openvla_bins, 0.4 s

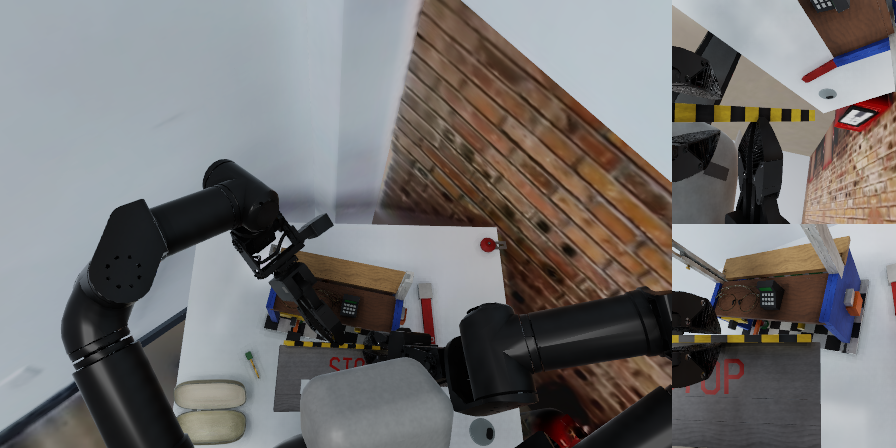R 61 236 953, -44 11 89, -8 98 -16, 8. L -1 217 941, 57 80 18, 44 -12 -89, 31. Camera 1248, 2 -41 -91

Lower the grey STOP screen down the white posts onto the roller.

128 128 128 128 128 128 0 133 134 130 128 128 128 88
